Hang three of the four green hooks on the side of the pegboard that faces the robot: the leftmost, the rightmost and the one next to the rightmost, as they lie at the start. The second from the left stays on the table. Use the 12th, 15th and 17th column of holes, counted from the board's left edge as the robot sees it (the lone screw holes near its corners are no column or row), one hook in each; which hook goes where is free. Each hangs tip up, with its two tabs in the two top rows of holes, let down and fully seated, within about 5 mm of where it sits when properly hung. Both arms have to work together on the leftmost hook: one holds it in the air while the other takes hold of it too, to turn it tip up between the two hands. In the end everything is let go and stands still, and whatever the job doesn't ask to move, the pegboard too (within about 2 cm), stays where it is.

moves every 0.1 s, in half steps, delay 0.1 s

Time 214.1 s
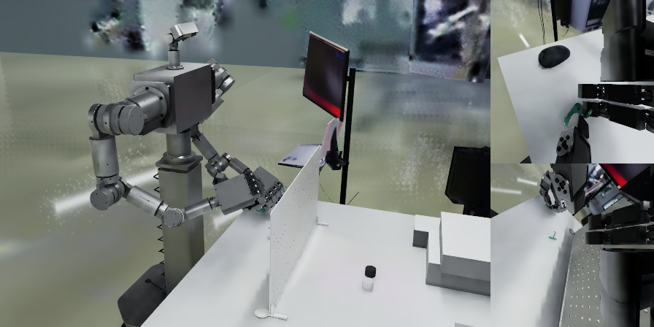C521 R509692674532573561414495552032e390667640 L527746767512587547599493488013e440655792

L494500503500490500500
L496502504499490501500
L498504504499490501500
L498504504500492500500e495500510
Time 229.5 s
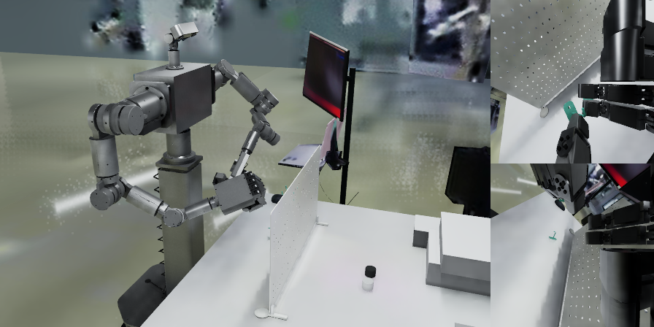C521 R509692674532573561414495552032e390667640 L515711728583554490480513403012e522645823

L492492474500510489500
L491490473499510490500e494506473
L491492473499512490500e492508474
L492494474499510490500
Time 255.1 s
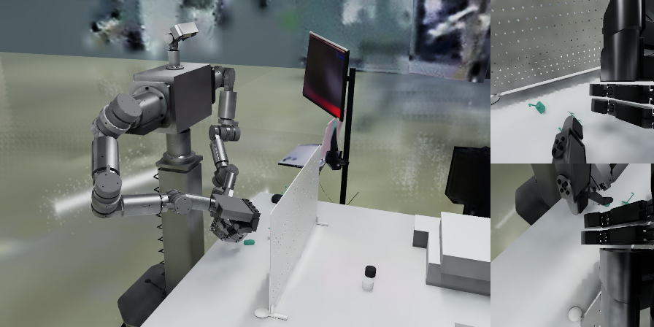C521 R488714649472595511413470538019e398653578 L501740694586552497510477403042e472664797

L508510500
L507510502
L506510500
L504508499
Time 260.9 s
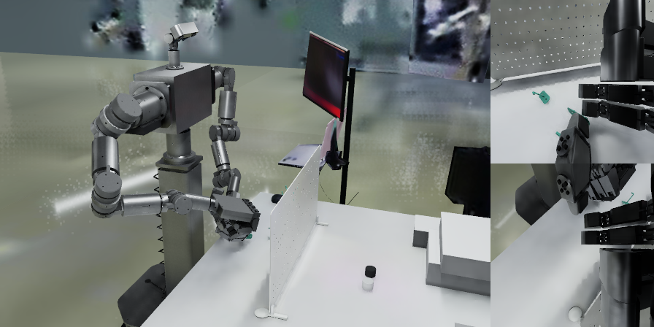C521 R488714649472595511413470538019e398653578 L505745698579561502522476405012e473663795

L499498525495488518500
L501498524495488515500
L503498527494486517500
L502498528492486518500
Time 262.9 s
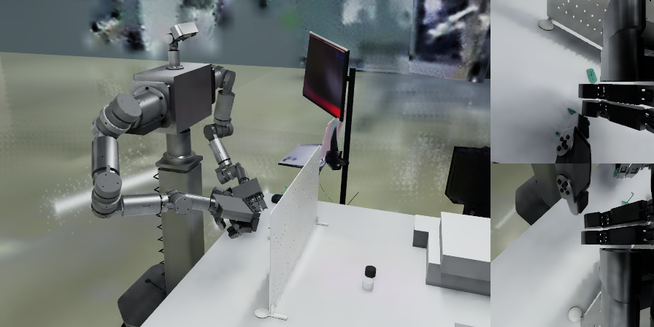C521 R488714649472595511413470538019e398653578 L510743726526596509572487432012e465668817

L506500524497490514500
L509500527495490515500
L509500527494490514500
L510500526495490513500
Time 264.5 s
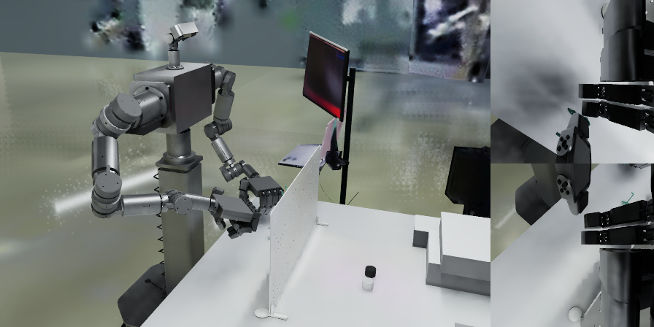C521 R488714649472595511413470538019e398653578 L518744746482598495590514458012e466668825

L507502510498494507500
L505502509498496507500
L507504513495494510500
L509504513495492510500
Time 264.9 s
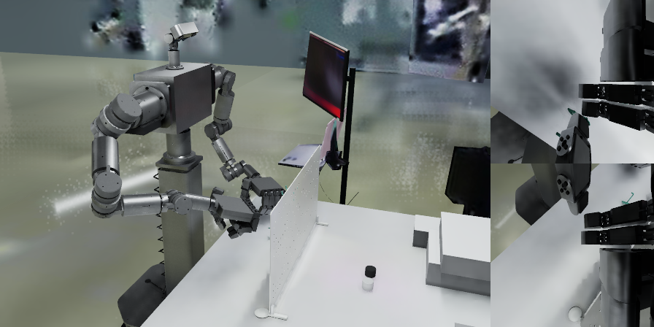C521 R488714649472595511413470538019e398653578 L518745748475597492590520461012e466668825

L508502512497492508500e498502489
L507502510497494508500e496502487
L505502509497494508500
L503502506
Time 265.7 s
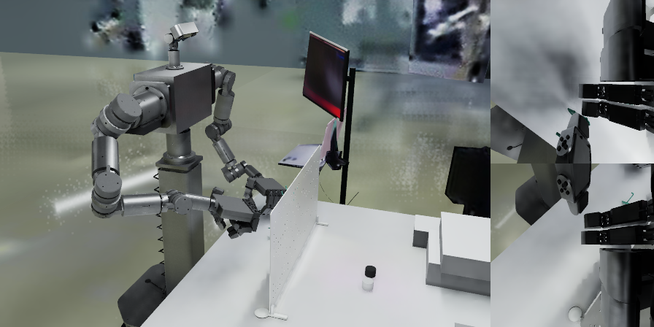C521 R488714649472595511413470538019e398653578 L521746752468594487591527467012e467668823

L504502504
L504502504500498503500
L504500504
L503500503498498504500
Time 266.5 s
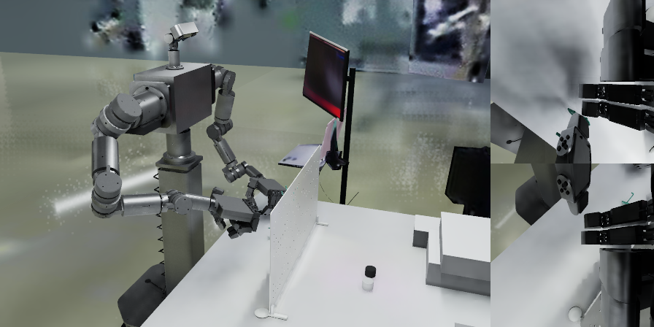C521 R488714649472595511413470538019e398653578 L523747754464592484591530470012e469669823

L504502502498496504500
L503502503
L503502503500498503500
L504500504
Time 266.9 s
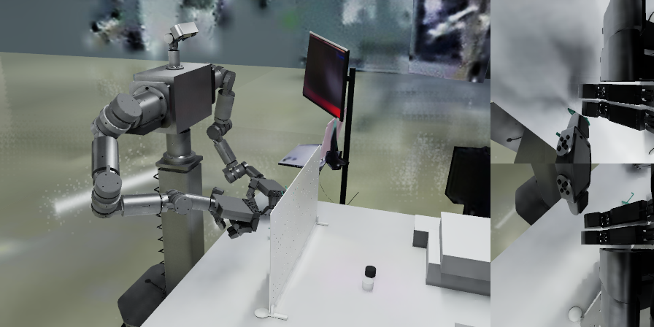C521 R488714649472595511413470538019e398653578 L522748754462591483590533471012e469669822

hold
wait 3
L500502500
L500504500
L501506499
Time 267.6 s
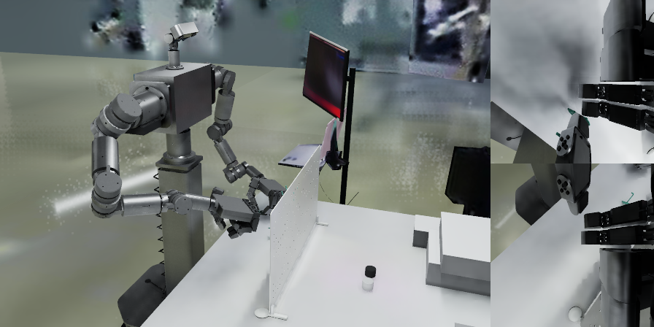C521 R488714649472595511413470538019e398653578 L523748754462591483590533471012e469669822

L500506500
L500504500
L500504500
L500504500
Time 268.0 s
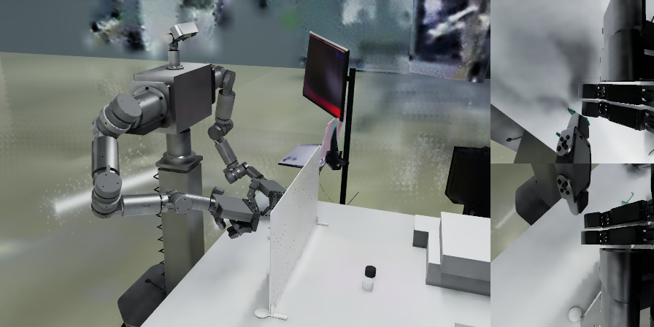C521 R488714649472595511413470538019e398653578 L523749755462591483590533471012e470669821

L500504500
L499504499
L499504499
L500506500
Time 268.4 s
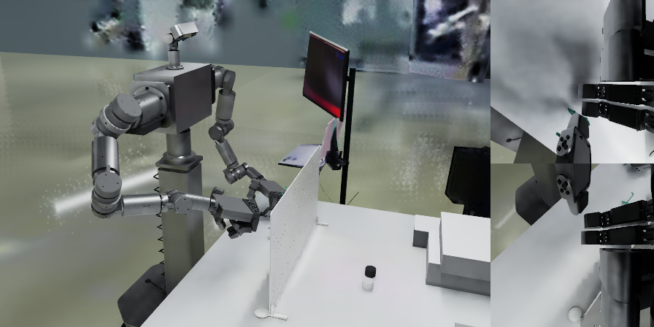C521 R488714649472595511413470538019e398653578 L523750755462591483590533471012e471669820

L500506500
hold
hold
hold
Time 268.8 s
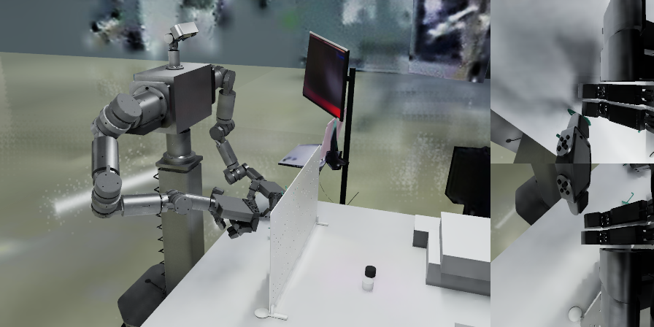C521 R488714649472595511413470538019e398653578 L523751755462591483590533471012e473669820

hold
L510498493499500501524
L522496488499500501524
L526494487500500500511
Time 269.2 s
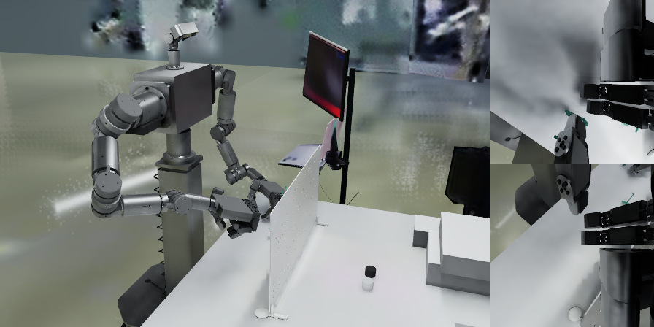C521 R488714649472595511413470538019e398653578 L524749754461590481590533471029e473669819

L500500500
L500500500
L499504499
L506500497
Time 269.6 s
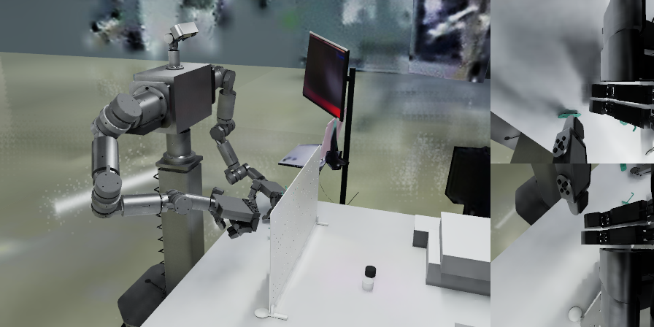C521 R488714649472595511413470538019e398653578 L525750753461590482590533471036e472669819

hold
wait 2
L499480501503494500500
L500458503506488497500
L489458502507480493500
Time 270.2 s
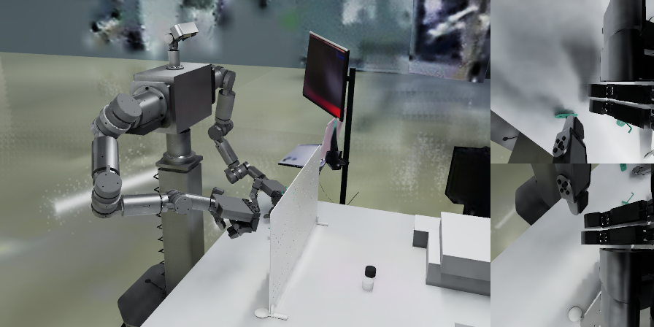C521 R488714649472595511413470538019e398653578 L526747753462591482591533475036e468668820

L482466501512472492500
L476474498512470492509
L476478498512470492509
L476488498510474493500
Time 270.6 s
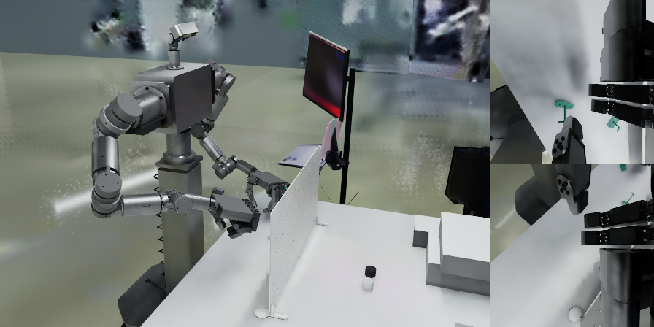C521 R488714649472595511413470538019e398653578 L523740753472595484596528496043e447664815

L480492497507478496500
L483496497506482497500
L487496495504488496500
L489500497503488497500
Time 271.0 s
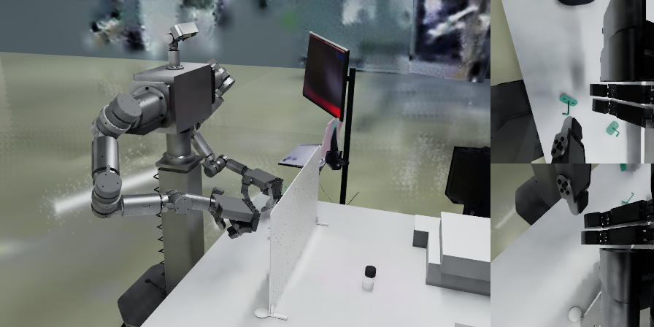C521 R488714649472595511413470538019e398653578 L519738753479597487597523512045e437656802

L489502497506486497500
L489504497506488497500
L490502495503488497500e494486481
L492502497503490497500e495488486
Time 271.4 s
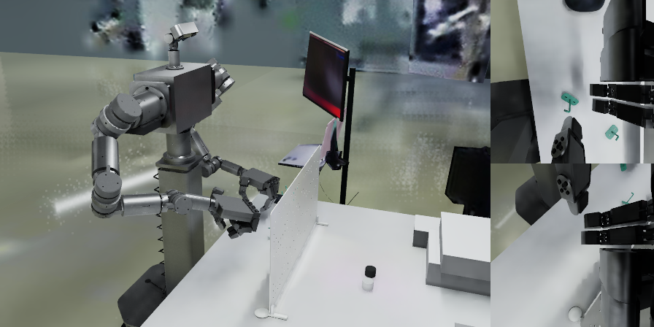C521 R488714649472595511413470538019e398653578 L518738753483598489596519521045e435653796

L492500494500494500500
L494504497501494499500
L496506498
L496504498501496499500
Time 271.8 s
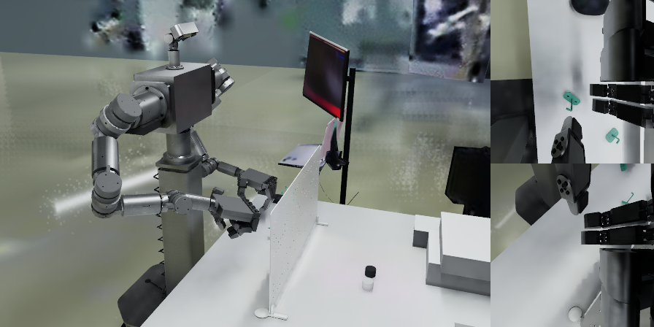C521 R488714649472595511413470538019e398653578 L516739752485598490595518526045e434651793

L497504500503494500500
L496504498
L496504498501496499500
L497504500
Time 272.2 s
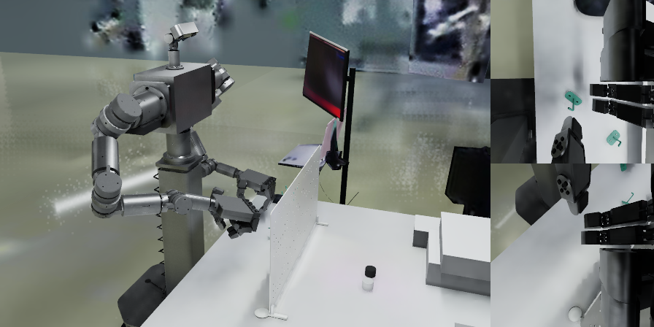C521 R488714649472595511413470538019e398653578 L515740752486599491594516530045e435650791

L496504498500496500500
L496504498501496499500
L496504498501496499500
L499504499501496499500
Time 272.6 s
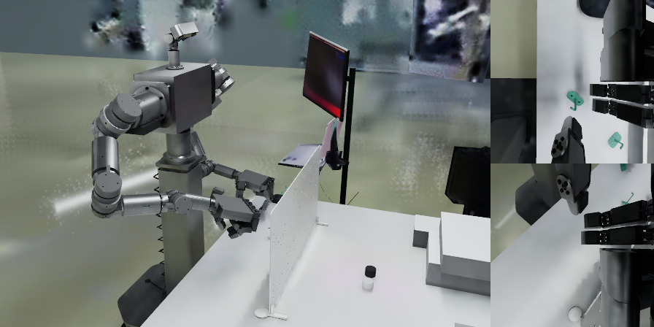C521 R488714649472595511413470538019e398653578 L514741752487599492593515532045e436649789

L499504499501496499500
L496504498501496499500
L496502498
hold
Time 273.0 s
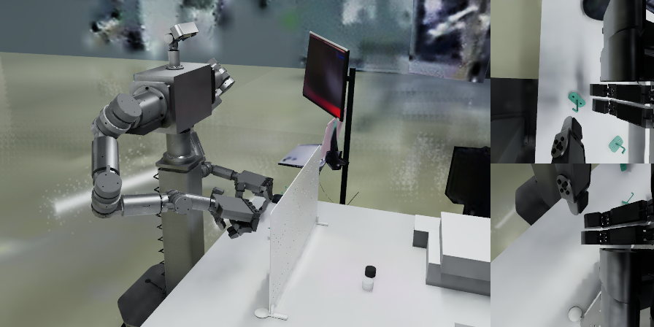C521 R488714649472595511413470538019e398653578 L514742752488599493593514535045e436649788

hold
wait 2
L500510497500496500500
L499520496500492500500
L500514494
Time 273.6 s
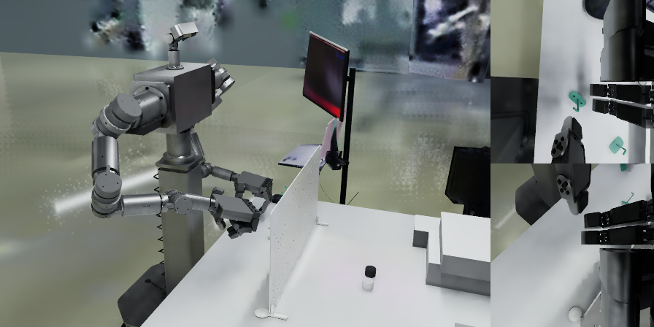C521 R488714649472595511413470538019e398653578 L514743751488599492592514537045e437650788

L503512497
L506516500
L506516500
L508508503498500504500e512502489
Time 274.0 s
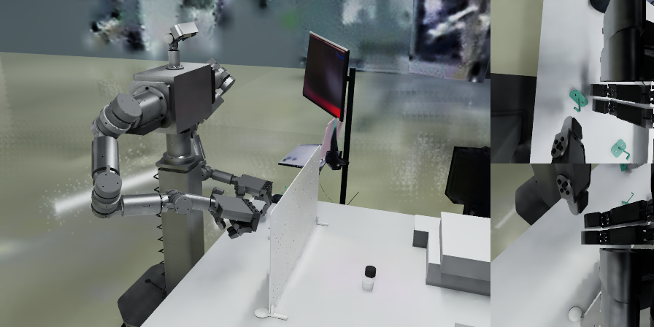C521 R488714649472595511413470538019e398653578 L514746750488599491591514538045e440652787

L511504503497500506500e506498489
L512504507497500506500
L510504507497500506500
L511502506498500504500
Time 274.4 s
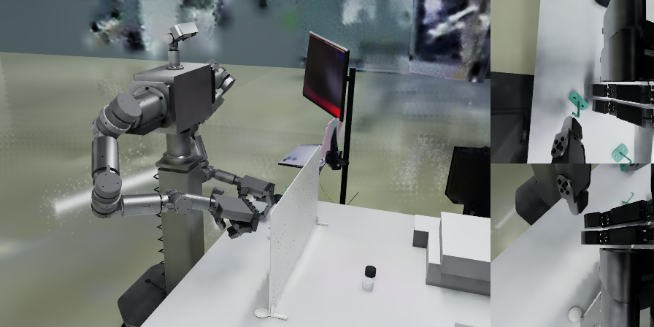C521 R488714649472595511413470538019e398653578 L516748752484598489590519538045e442652786

L507502504497500506500
L507502504497500506500
L507502504498500504500
L508500503498500504500
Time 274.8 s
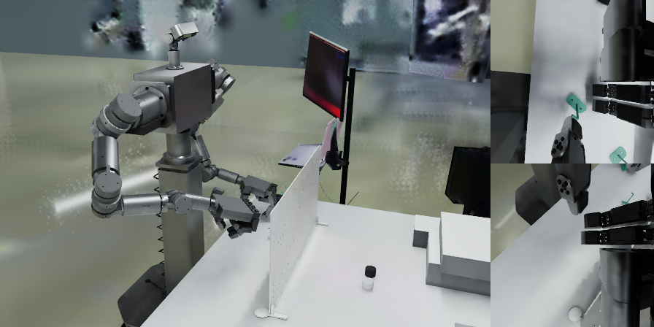C521 R488714649472595511413470538019e398653578 L518748752480597487590523538045e442653787

L506500503
L506502503500500503500
L504502502498500504491
L506500503497500503491
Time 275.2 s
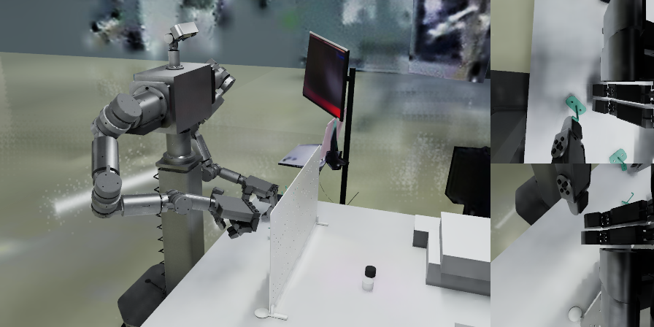C521 R488714649472595511413470538019e398653578 L519748753477596486589527538041e442653787

L506500503
L504502502500500503500e504500493
L504502502498500504500
L504500504
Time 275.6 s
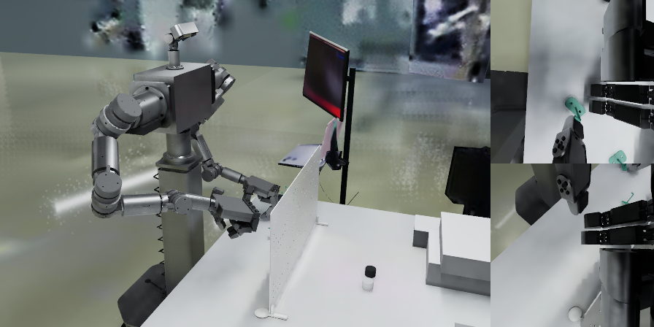C521 R488714649472595511413470538019e398653578 L520749754475596485588529537038e442653788

L504500504499500501500
L504502502498500504500
hold
L504500502
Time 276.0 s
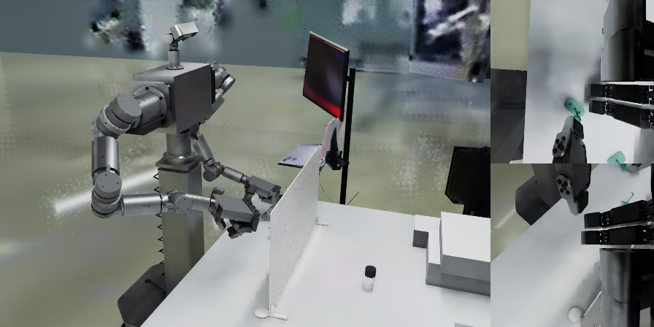C521 R488714649472595511413470538019e398653578 L520749754473595484587531537038e443654788

L506500503497500503500
L503500503
hold
hold
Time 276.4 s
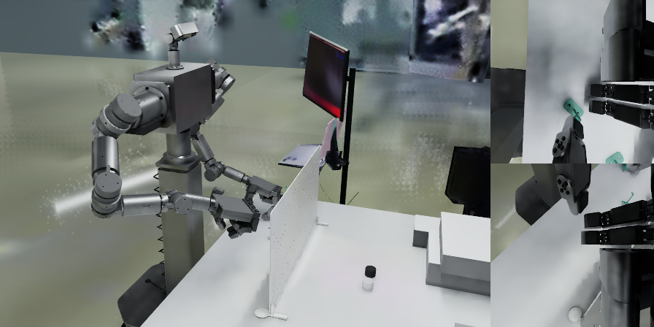C521 R488714649472595511413470538019e398653578 L521749755472594482587533537037e443654788

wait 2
L501500501
L503500503
hold
L503500503
L503500503
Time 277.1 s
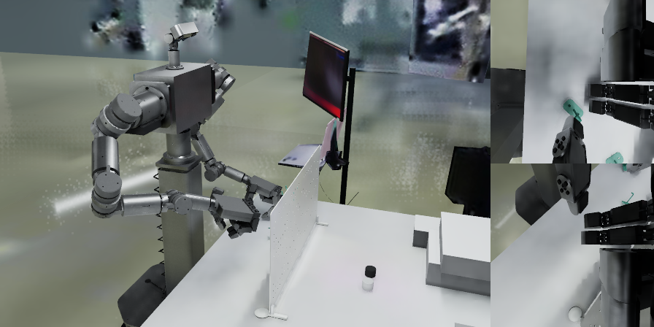C521 R488714649472595511413470538019e398653578 L521749755472594482587533537037e443654789

hold
L501500501
L503500503
L503500503500500500495
L503500503500500500495
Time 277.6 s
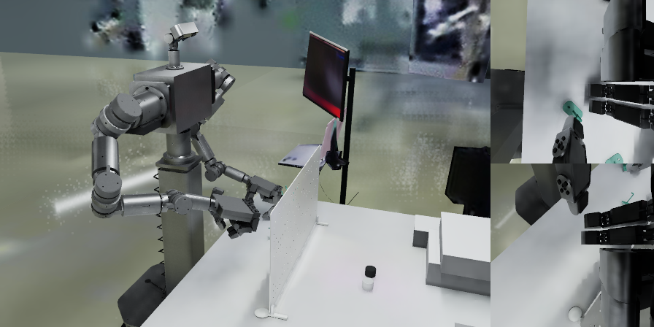C521 R488714649472595511413470538019e398653578 L522749755472594483587533537036e443655789

hold
hold
hold
hold
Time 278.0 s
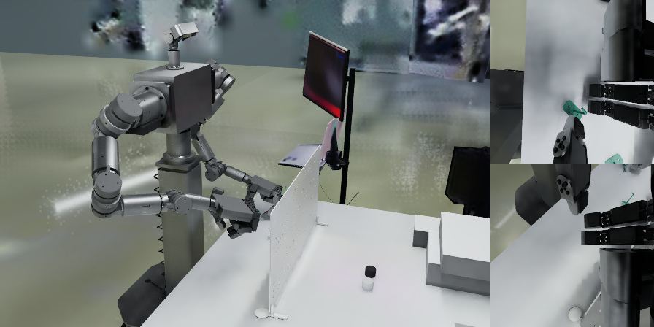C521 R488714649472595511413470538019e398653578 L522749756472594483587533536034e443655789

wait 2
L500500500500500500495
L500500500500500500495
L500502500500500500494
L499502501500500500495
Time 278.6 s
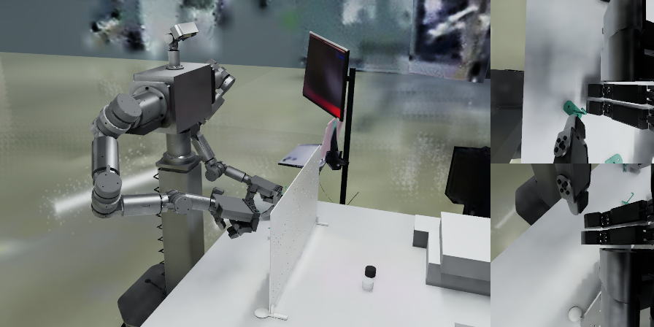C521 R488714649472595511413470538019e398653578 L523749756472594483587533536027e443655789

L500502503
L500504503
hold
hold
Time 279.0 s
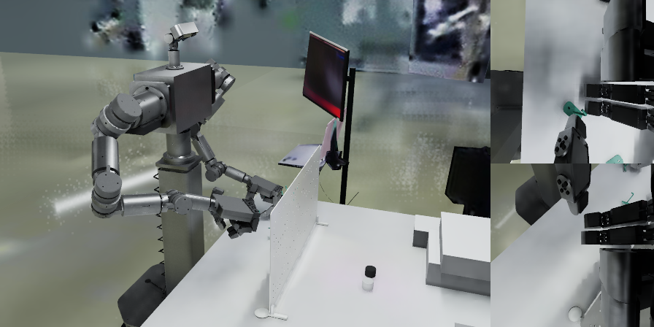C521 R488714649472595511413470538019e398653578 L522749756472594483587532536026e443655790

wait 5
L500502500
hold
hold
hold
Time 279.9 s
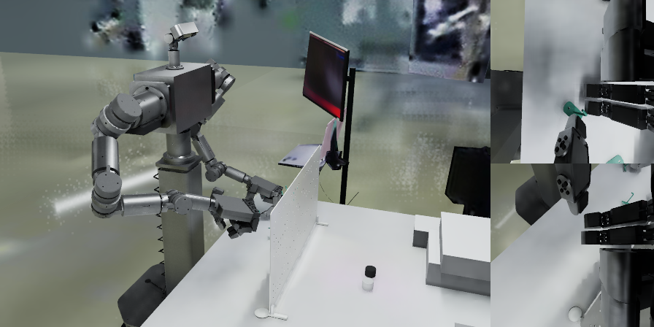C521 R488714649472595511413470538019e398653578 L522750756472594483587533536025e443655790

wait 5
L500500503500500500495
L500502503500500500495
hold
hold
hold
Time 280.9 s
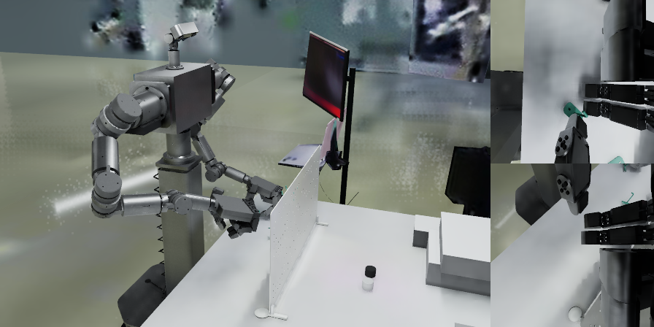C521 R488714649472595511413470538019e398653578 L522750756472594483587532536021e443655790

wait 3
L500500500500500500492
L500500500500500500492
hold
hold
